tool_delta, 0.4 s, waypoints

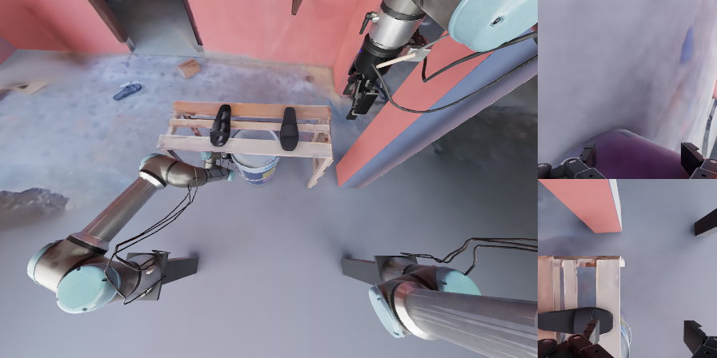R 225 368 376, -1 100 0, -7 0 -100, 88. L -194 1120 668, 72 60 35, 39 -77 51, 87. Camera 1178, 0 92 38, 100 1 0

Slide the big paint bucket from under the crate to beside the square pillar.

R500500500500500500499 L495503505500500500501
